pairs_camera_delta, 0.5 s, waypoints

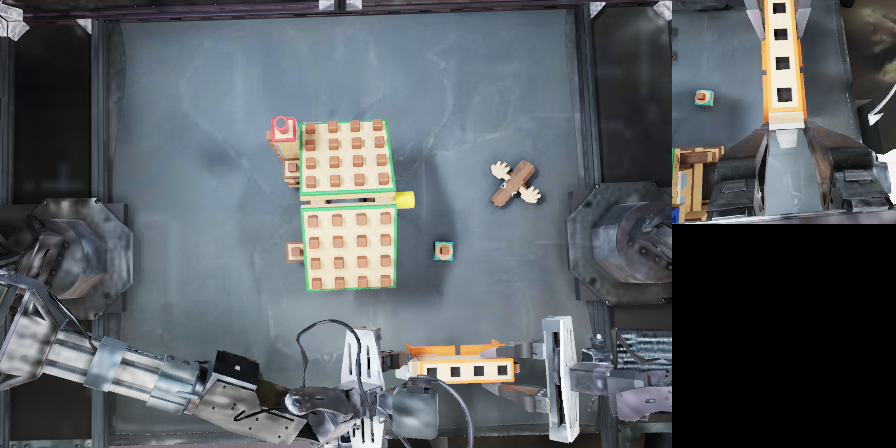R 211 200 678, -76 7 64, -3 -100 6, 31. L 98 204 679, 69 2 72, 4 100 -6, 31. Camera 856, -1 -7 -100

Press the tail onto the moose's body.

R: position x=+0 y=+0 z=+0 rotation rx=-0.3 ry=+0.0 rz=+0.4 grip=-31 | L: position x=-2 y=-2 z=-2 rotation rx=+0.0 ry=+0.3 rz=+0.4 grip=-31
